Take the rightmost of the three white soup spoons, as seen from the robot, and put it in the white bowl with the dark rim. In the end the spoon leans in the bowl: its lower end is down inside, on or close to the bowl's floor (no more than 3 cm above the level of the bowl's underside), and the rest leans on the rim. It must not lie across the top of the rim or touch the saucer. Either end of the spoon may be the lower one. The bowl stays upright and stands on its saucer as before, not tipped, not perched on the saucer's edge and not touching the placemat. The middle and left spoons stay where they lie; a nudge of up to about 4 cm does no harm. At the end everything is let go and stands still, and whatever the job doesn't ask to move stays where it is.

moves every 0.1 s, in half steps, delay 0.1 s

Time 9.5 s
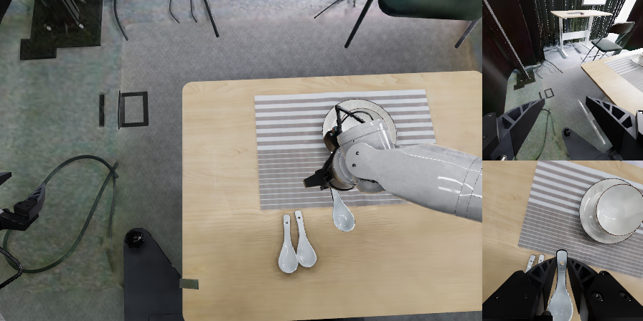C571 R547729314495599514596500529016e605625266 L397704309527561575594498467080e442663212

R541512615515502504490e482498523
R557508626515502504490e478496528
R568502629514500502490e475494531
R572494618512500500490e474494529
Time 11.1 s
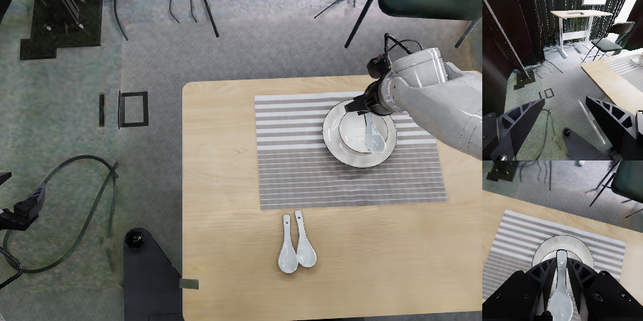C571 R569728356490595530595500530016e597623276 L397704309527561575594498467080e442663212

R491506520513500504490
R490510516515500504490
R492514511517500505490
R493514509517500505490
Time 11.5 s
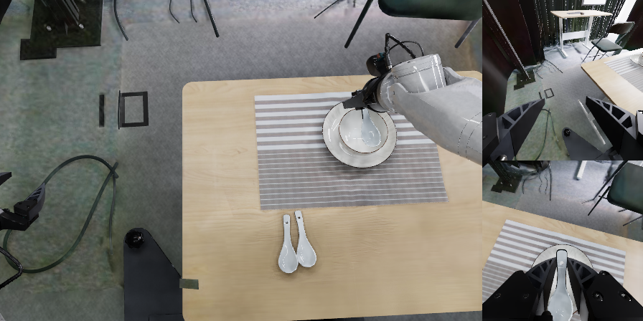C571 R567729361488591540596500530016e597624275 L397704309527561575594498467080e442663212

R498512500509500503490
R498512500509500503490
R497512507513500504490
R498516500513500504490
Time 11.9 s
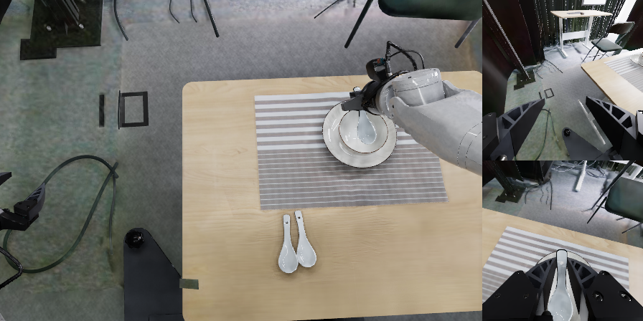C571 R567730363485586549595499530016e598626273 L397704309527561575594498467080e442663212

R500510500507502503490
R500510498505502503490
R498508502509500503490
R498514498509500503490
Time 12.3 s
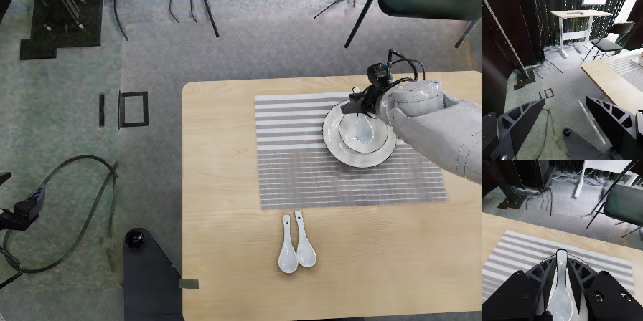C571 R567732364484582555596500529016e598628272 L397704309527561575594498467080e442663212

R497512496507500503490
R497512496507500503490
R498510498
R498510498504500501490
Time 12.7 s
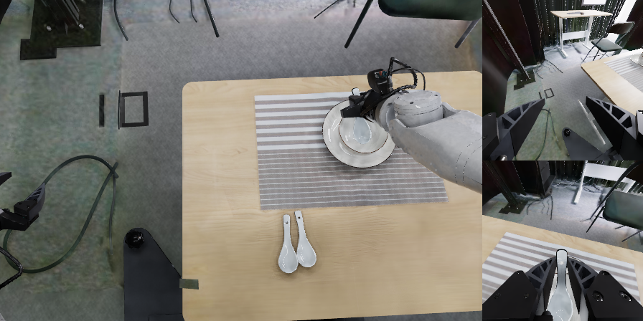C571 R567734364482579559596500529016e598630270 L397704309527561575594498467080e442663212

R496508501507500503490
R495512497507500503490
R497512496
R495510497504500501490
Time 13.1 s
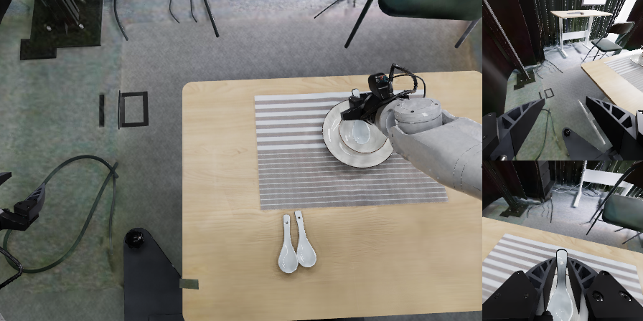C571 R567735364481576563596500529016e598631270 L397704309527561575594498467080e442663212

R496510499507500503490
R497512496507500503490
R498510498
R498506498
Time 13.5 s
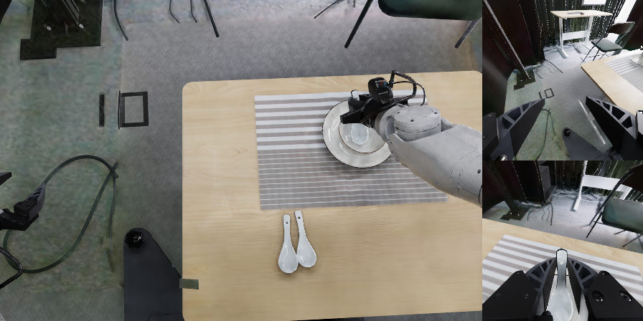C571 R567737364480572566596500529016e597633269 L397704309527561575594498467080e442663212

R496502499
R496502499
R496502499
R496502499
hold
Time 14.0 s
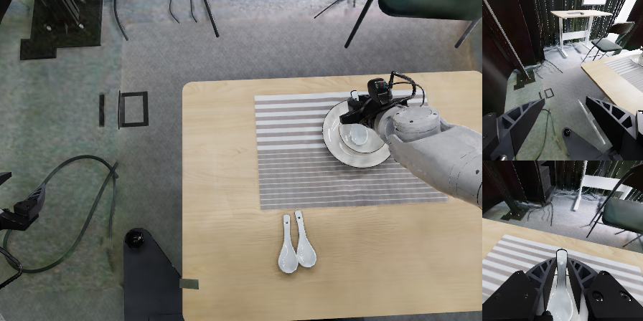C571 R566737364480572566596500529016e597633269 L397704309527561575594498467080e442663212

hold
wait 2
R500500500502500500526
R500500500502500500526
R502502498500500500520
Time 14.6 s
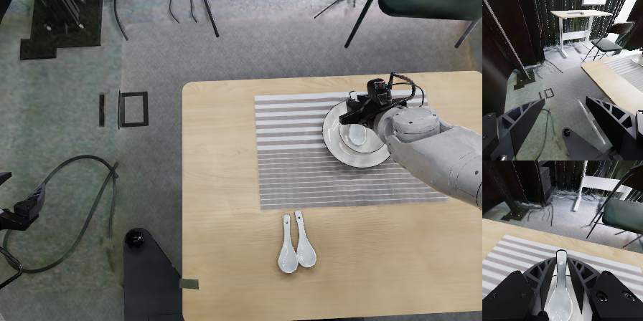C571 R566737364480572567596500529029e596633269 L397704309527561575594498467080e442663212

hold
hold
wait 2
R502484489
R507466481
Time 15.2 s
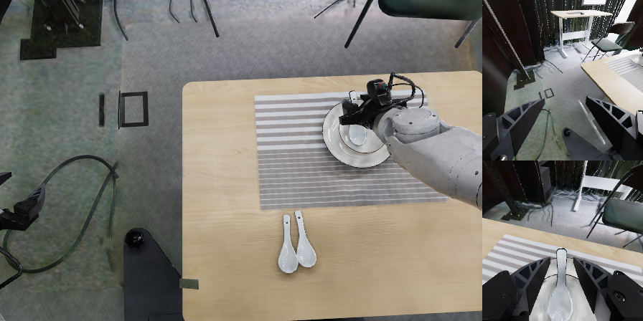C571 R566737364480572566596500529040e598633268 L397704309527561575594498467080e442663212

R514436471
R515412467
R511404470
R508406474
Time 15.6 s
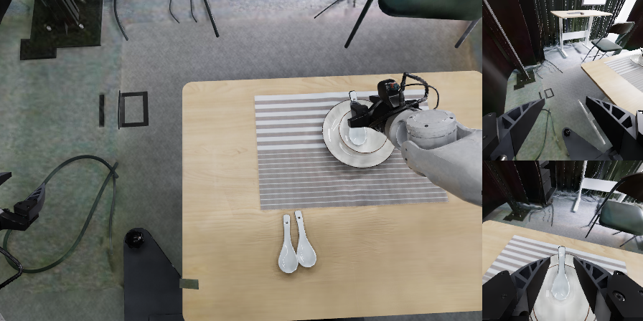C571 R568724357480572566596500529040e608625263 L397704309527561575594498467080e442663212

R504442489
R504478499
hold
hold
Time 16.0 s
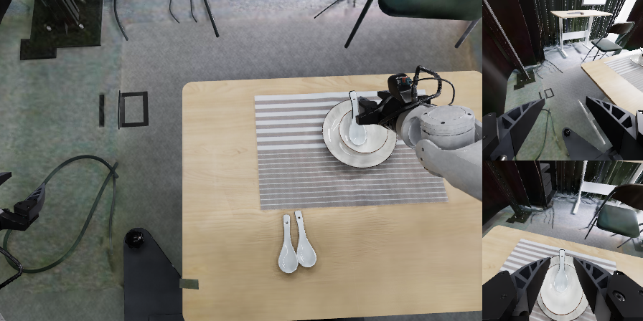C571 R569715355480572567596500529040e614619259 L397704309527561575594498467080e442663212

hold
hold
hold
hold
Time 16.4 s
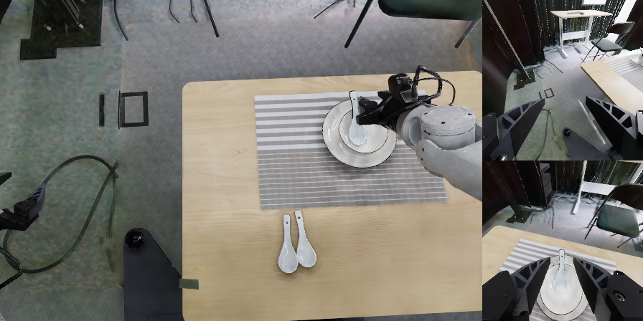C571 R569715355480572567596500529040e614619259 L397704309527561575594498467080e442663212

hold
hold
hold
hold
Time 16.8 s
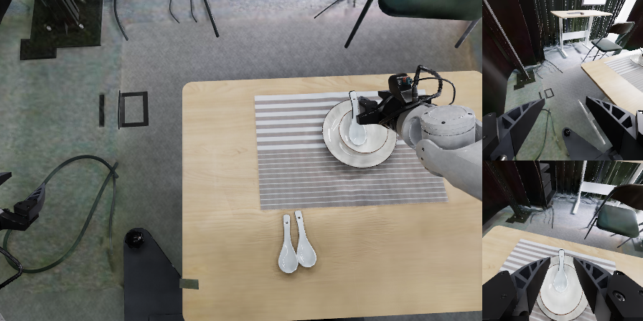C571 R569715355480572567596500529040e614619259 L397704309527561575594498467080e442663212

hold
hold
hold
hold
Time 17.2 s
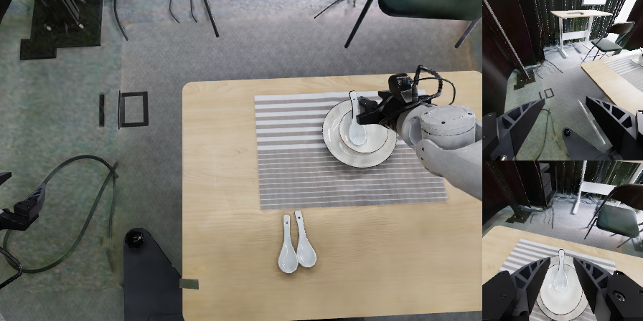C571 R569715355480572567596500529040e614619259 L397704309527561575594498467080e442663212

done
